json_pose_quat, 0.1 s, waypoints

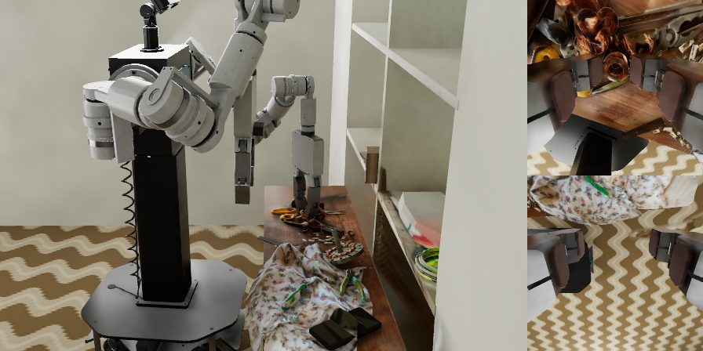R 331 -428 355, -2 -1 -100, 1 -100 1, 101. L 466 154 50, 0 -1 -100, 49 -87 1, 44. Camera 514 -1776 889, -10 93 -34, 99 10 0
{"right": {"position": [0.331, -0.428, 0.355], "rotation": [0.003, 1.000, 0.004, -0.009], "gripper": 0.101}, "left": {"position": [0.466, 0.154, 0.050], "rotation": [0.003, 0.968, 0.251, 0.000], "gripper": 0.044}}

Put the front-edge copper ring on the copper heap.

{"left": {"position": [0.465, 0.154, 0.054], "rotation": [0.004, 0.968, 0.252, -0.001], "gripper": 0.047}}
